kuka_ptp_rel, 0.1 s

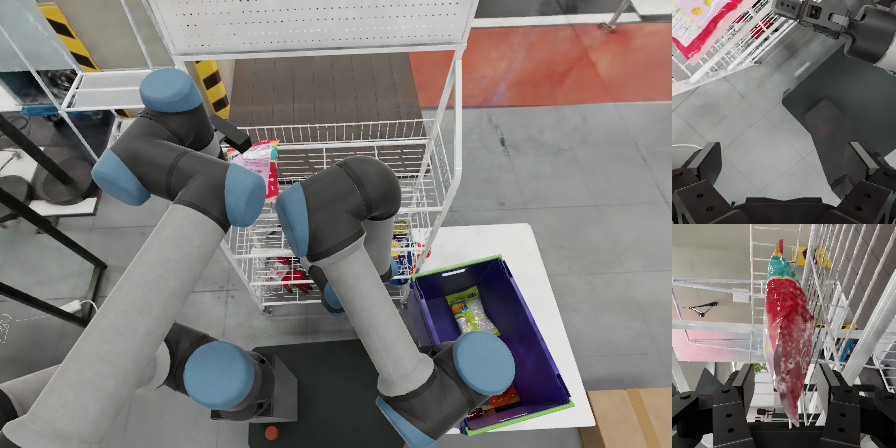R joints -150 -32 129 -271 -88 86, 420 159 89, 85 53 -10, -5 -11 -99, 44. L joints -204 -117 116 -88 -90 17, 326 249 314, -2 0 -100, -66 -75 1, 85. Camera -100 27 985, 47 -1 -88, -4 -100 -1

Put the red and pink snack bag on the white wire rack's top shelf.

R: PTP_REL {A1 -0.10, A2 -1.10, A3 2.18, A4 -0.99, A5 0.08, A6 -0.01}
R: GRIP(64.2)
